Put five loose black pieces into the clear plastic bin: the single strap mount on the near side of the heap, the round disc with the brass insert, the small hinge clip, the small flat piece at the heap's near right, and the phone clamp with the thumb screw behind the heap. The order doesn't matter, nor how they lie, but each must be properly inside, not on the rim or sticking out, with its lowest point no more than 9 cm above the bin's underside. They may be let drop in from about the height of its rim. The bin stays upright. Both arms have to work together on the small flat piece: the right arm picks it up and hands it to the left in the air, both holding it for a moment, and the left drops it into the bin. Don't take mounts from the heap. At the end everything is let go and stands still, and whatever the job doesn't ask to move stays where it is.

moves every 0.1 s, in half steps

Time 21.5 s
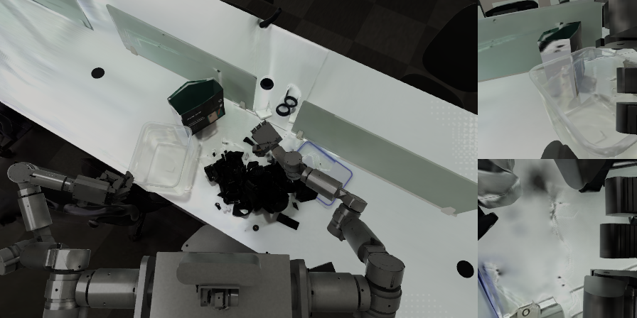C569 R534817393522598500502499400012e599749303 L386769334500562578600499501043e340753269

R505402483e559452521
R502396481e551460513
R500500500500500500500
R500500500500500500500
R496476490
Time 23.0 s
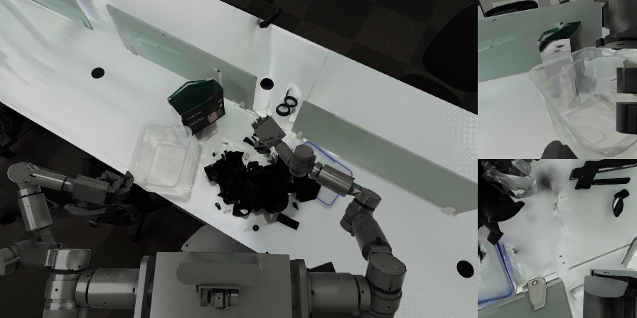C569 R535803390522597500502499400087e608743306 L386769334500562578600499501043e340753269

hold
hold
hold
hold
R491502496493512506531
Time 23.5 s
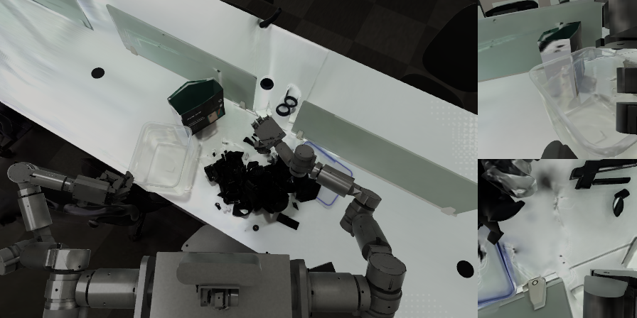C569 R535803390522598498500498400095e607744305 L386769334500562578600499501043e340753269

R483506493486522513531
R480506491482524516513
R481506490482524516500e463532484
R479506489482524516500e459540478
R477508488481524518500
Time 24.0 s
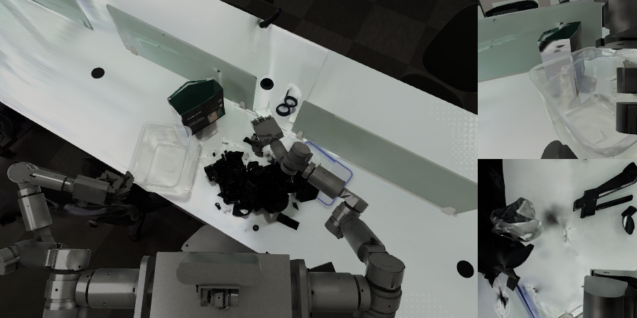C569 R529804388504598480480481404117e598749303 L386769334500562578600499501043e340753269

R481508490482522516500
R480506491482524516500
R480506491482526516500e453514487
R480508491482526516500e452516484
R474508489481526518500
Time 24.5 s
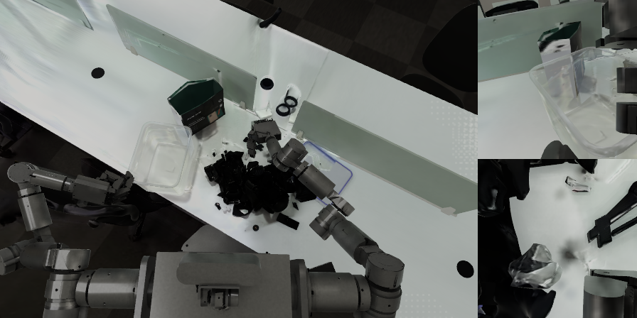C569 R524806385482592465463461416117e587751301 L386769334500562578600499501043e340753269

R477508488481526518500
R477510488481526518500
R478510491481526518500e453498489
R482510492483522514500e453500487
R483512493486516512500
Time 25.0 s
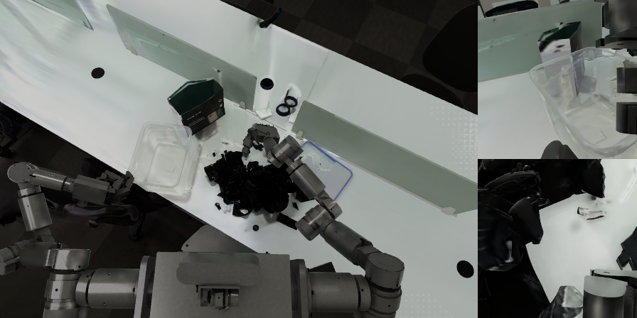C569 R518809383459581457453441434117e576750299 L386769334500562578600499501043e340753269

R483514493488516512500
R485512494488518512500
R491516501493510506500
R495520507e478482501
R496516505e483490499
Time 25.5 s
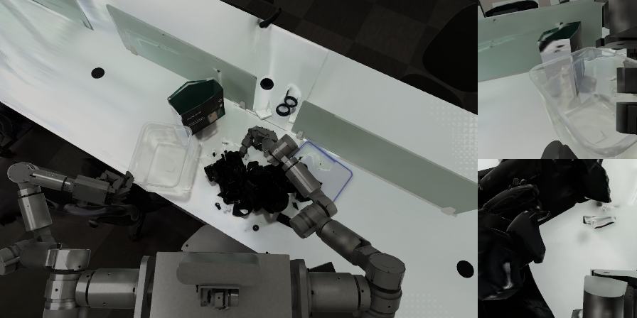C569 R516814383450575457451434443117e571747300 L386769334500562578600499501043e340753269

R497512501
R500508496
R500508489
R500510489
R500510489
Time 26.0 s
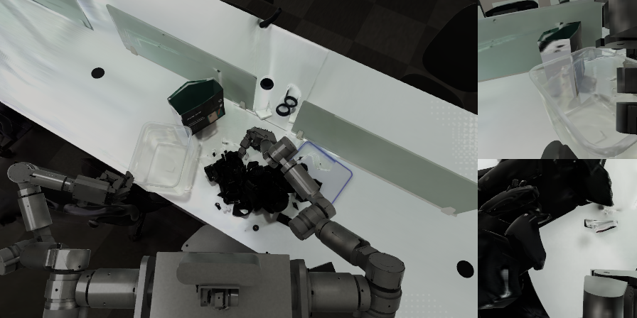C569 R515815382450575458452435442117e571749298 L386769334500562578600499501043e340753269

R511506485498498499500
R521506481498494499500
R524506480500494500500
R519506482500496500500e508530475
R518506484498494499500e502526475
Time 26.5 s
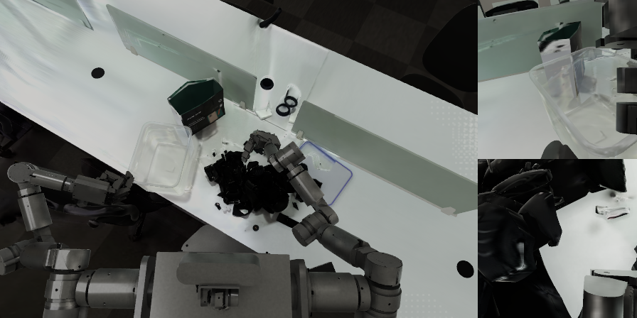C569 R519815378452575455455435439116e575757293 L386769334500562578600499501043e340753269

R521504481498494499500
R522502479498494499500
R519506482
R509492493
R503478497e483504488
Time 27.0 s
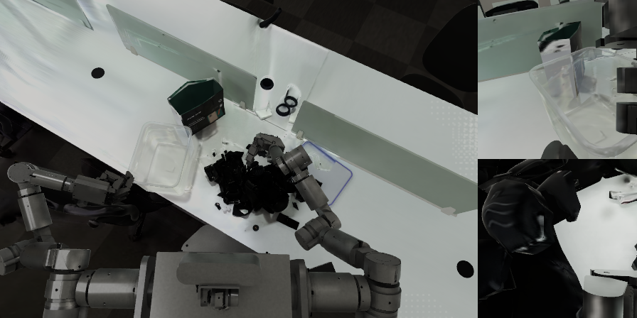C569 R524815374454575452456434439117e578761290 L386769334500562578600499501044e340753269

R501464498e475502487
R500454500
R499440506
R500426515
R500456511e482484507
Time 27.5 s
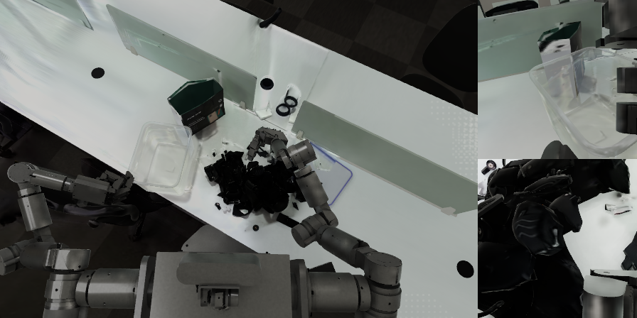C569 R524801376454575452456434439117e574758292 L386769334500562578600499501044e340753269

R498488504e484498496
hold
hold
hold
R504504510505500498500e504500502
R510512537518500488500e512498507
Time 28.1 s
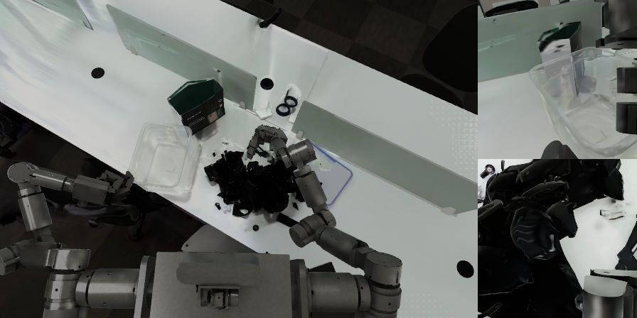C569 R523800378455577455455437437117e573757292 L386769334500562578600499501044e340753269

R511520566534496477500e517494516
R515526582546488469500e526490522
R507524581552476465500e529488523
R498532566548464464500e529486523
R489542541539454464500e527486523
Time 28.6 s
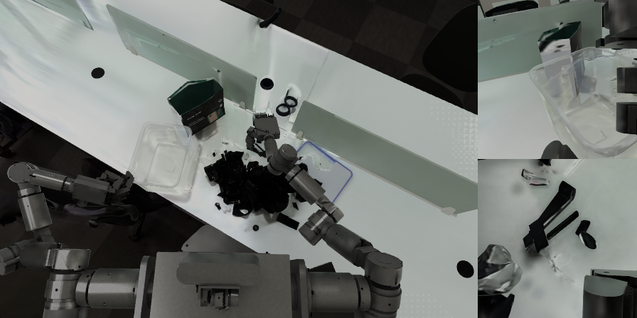C569 R524808396485598486460481410118e580755297 L386769334500562578600499501044e340753269

R490554513527452468500e525488517
R494552498515458474500e521492513
R501536494508474482500e512494507
R503514497501490492500e504498502
hold
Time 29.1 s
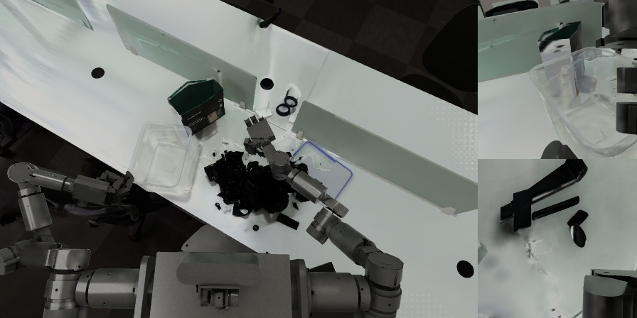C569 R523817397505600496483497402118e584753300 L386769334500562578600499501044e340753269

hold
hold
hold
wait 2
R510506498502500501486
R517510496503500499486
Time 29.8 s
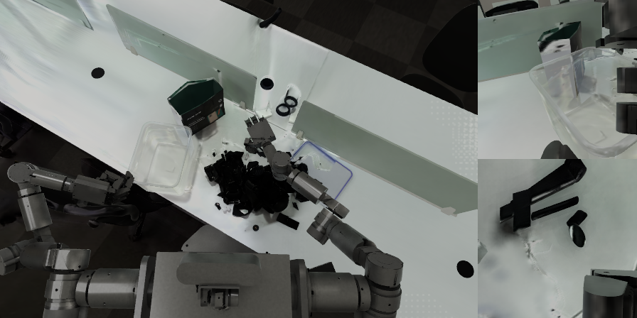C569 R524818396504600496483497402103e585754299 L386769334500562578600499501044e340753269

R519510495
R519510495
R517510496502500501500
R515508495
R515508495503500499500
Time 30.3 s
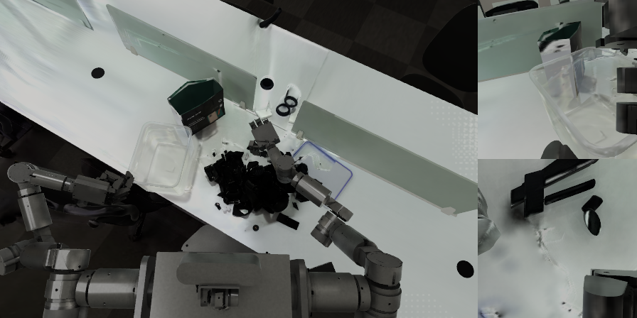C569 R529820395504600498483499401102e588757297 L386769334500562578600499501044e340753269

R512506497
R510506498
R509508499
R505508498
R505508498
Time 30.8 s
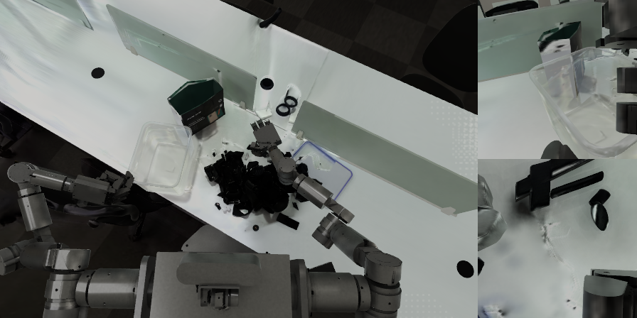C569 R530822395504600499483499401102e590759296 L386769334500562578600499501044e340753269

R504508500
R503506499
R503506499
R503506499
R503504499
